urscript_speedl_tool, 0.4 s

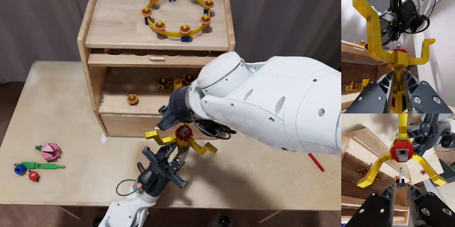R -13 549 344, -39 83 39, -70 1 -72, 19. L 36 629 298, 60 -50 62, 72 0 -70, 18. Camera 861, 0 85 52, 100 0 0

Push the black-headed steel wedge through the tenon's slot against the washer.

speedl(in_tool([0.014, 0.003, -0.003, 0.00, 0.00, 0.00]), a=5) # right
rq_move(255) # right
speedl(in_tool([0.000, 0.000, 0.000, 0.00, 0.00, 0.00]), a=5) # left
rq_move(255) # left
